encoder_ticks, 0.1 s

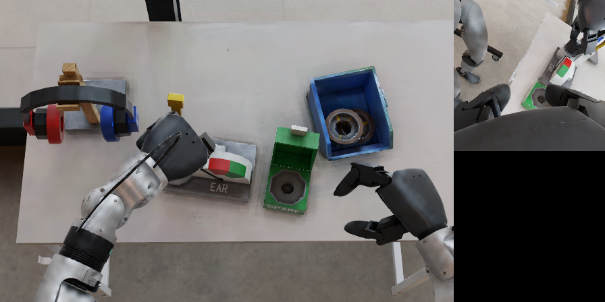R joints 4 -47 -6 -6 -1 -15 19, 268 -170 153, -1 81 -59, 87 29 39, 37, tips -26 62 129, -27 109 126, -56 47 56. L joints -41 23 -28 23 80 -24 -6, 369 71 88, 27 15 -95, 45 -89 -1, 43, tips 12 52 126, 11 102 132, 44 34 51. Camera 39 1 1029, 34 -1 -94, -3 -100 0
2088,1511,1983,1984,2035,1875,2263,37,-26,62,129,-27,109,126,-56,47,56,1577,2312,1731,2315,2959,1780,1976,43,12,52,126,11,102,132,44,34,51

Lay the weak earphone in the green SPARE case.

2007,1517,2049,1909,2047,2081,2300,47,-26,62,129,-27,110,126,-56,47,56,1586,2341,1797,2206,2866,1754,1900,24,12,52,126,11,102,132,44,34,51
